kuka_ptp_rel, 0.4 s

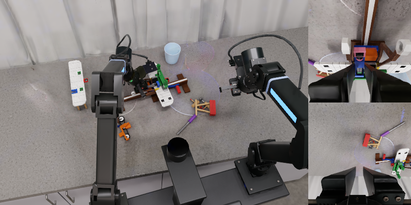R joints -5 64 45 -45 0 0, 259 -275 254, 41 -5 -91, 10 100 -1, 16. L joints -18 147 110 -38 28 63, 472 7 87, 5 -51 -86, 100 9 0, 16. Camera -237 174 1146, 50 -14 -85, -28 -96 0

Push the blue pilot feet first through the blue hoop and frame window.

R: GRIP(14.8)
L: PTP_REL {A1 -1.27, A2 0.80, A3 1.56, A4 -0.08, A5 -0.26, A6 -1.41}
L: GRIP(10.5)
